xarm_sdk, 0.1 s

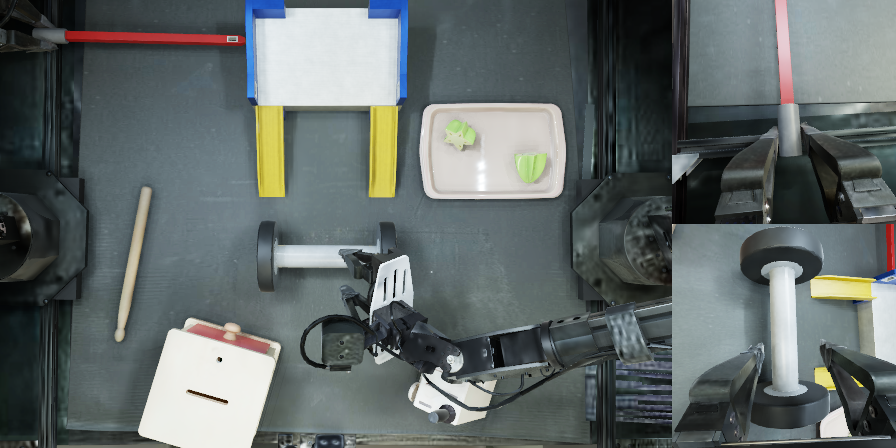R -46 -23 104, 39 58 -71, 87 0 48, 49. L 302 425 39, -1 -61 -80, -100 -2 3, 19. Camera -1 1 854, 3 -1 -100, 1 -100 1
right.set_servo_cartesian([-46.0, -23.0, 104.2, 145.8, -30.3, 109.1])
right.set_gripper_position(690)
left.set_servo_cartesian([301.9, 425.1, 38.6, 178.0, -37.3, -87.8])
left.set_gripper_position(267)

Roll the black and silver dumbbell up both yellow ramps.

right.set_servo_cartesian([-46.0, -22.9, 104.2, 145.8, -30.3, 109.1])
right.set_gripper_position(701)
left.set_servo_cartesian([310.0, 422.1, 40.2, 178.6, -37.7, -88.0])
left.set_gripper_position(0)
